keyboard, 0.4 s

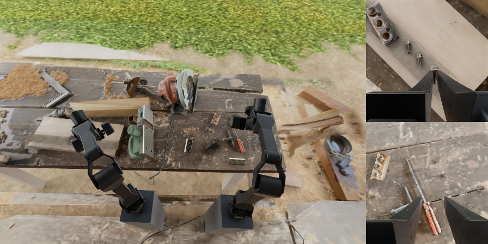R 331 830 499, 9 88 46, 98 1 -21, 30. L -433 867 442, -25 91 32, 79 0 61, 4. Camera 965, 1 85 53, 100 -1 0

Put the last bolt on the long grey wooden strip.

L> f8 x4
